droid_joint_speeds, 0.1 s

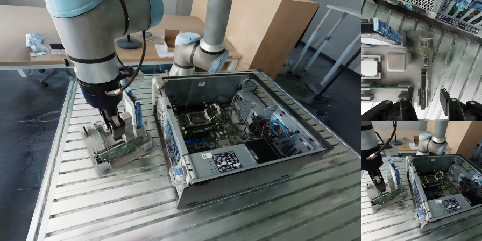R joints 39 -76 101 -116 -91 20, 453 -352 153, 0 0 -100, 94 34 0, 42. Camera 754 -300 504, -63 29 -72, 29 95 13

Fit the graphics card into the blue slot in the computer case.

[-0.01, 0.17, 0.18, -0.35, 0.00, -0.01, 0.52]
